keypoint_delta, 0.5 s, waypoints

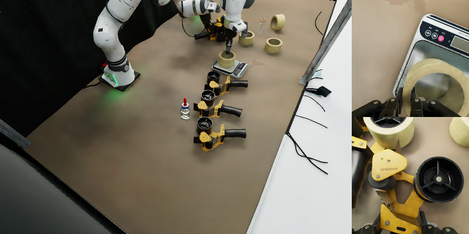R 205 807 1407, 32 93 14, 41 0 -91, 59. L 285 782 1107, 0 100 0, -21 0 -98, 16. Camera 867, -5 80 60, 100 6 0

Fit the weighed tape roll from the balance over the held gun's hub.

R496505498530492469497492543 L503446524502500515496500484
